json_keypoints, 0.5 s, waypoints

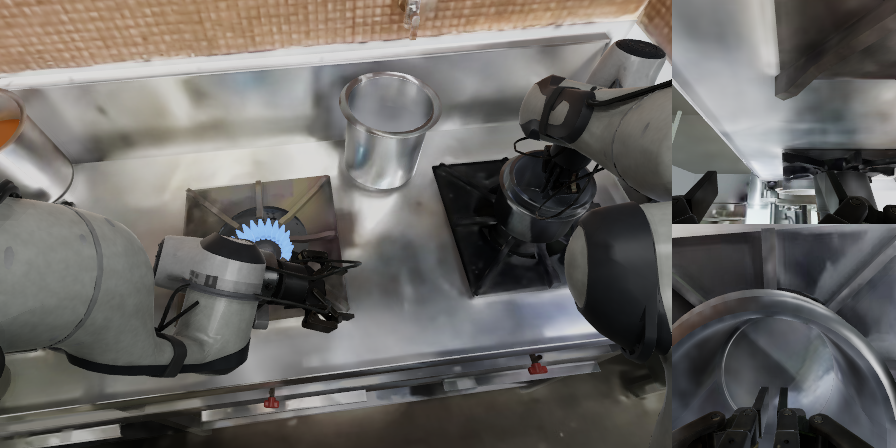R 630 -484 120, -4 -4 -100, -100 -1 4, 13. L 419 -30 111, 6 -80 -60, 100 7 0, 88. Camera 124 10 855, 52 -3 -85, -6 -100 0
{"right": {"points": [634.1, -478.8, 239.9, 645.9, -483.4, 119.5, 613.3, -483.7, 120.7]}, "left": {"points": [412.5, 65.6, 182.7, 473.1, -26.4, 110.8, 365.6, -34.3, 111.0]}}

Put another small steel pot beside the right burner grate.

{"right": {"points": [630.5, -480.0, 215.7, 666.4, -479.8, 95.5, 593.2, -479.9, 96.0]}, "left": {"points": [410.6, 66.4, 182.9, 471.2, -25.5, 110.9, 363.6, -33.1, 110.9]}}
